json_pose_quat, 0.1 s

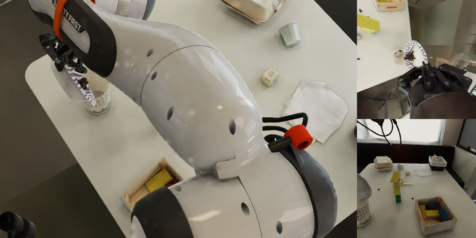R 572 349 261, -25 41 -88, -48 74 48, 9. Camera 119 95 1125, 37 2 -93, 5 -100 0
{"arm": {"position": [0.572, 0.349, 0.261], "rotation": [0.062, 0.273, -0.929, -0.241], "gripper": 0.009}}

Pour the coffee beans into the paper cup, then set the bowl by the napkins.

{"arm": {"position": [0.582, 0.343, 0.260], "rotation": [0.074, 0.268, -0.916, -0.288]}}
